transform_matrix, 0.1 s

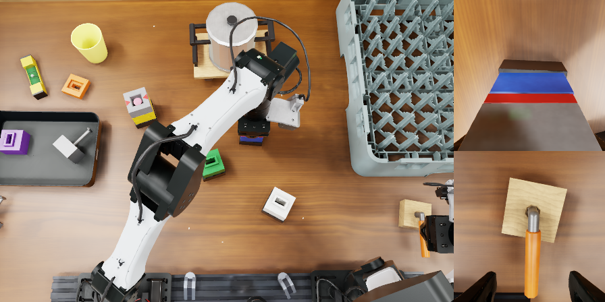R 110 -401 100, 19 1 -98, -1 -100 -1, 54. L 361 -34 67, 0 0 -100, -100 7 0, 52. Camera 33 24 898, 30 0 -95, -1 -100 -1
right matrix: 0.981 -0.008 0.194 0.110 -0.010 -1.000 0.005 -0.401 0.194 -0.007 -0.981 0.100; gripper: 0.054
left matrix: -0.065 -0.998 0.000 0.361 -0.998 0.065 -0.001 -0.034 0.001 0.000 -1.000 0.067; gripper: 0.052

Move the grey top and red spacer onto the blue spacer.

right matrix: 0.981 -0.008 0.194 0.110 -0.009 -1.000 0.005 -0.401 0.194 -0.006 -0.981 0.100
left matrix: 0.009 -1.000 0.002 0.369 -1.000 -0.009 -0.009 -0.031 0.009 -0.001 -1.000 0.067; gripper: 0.042
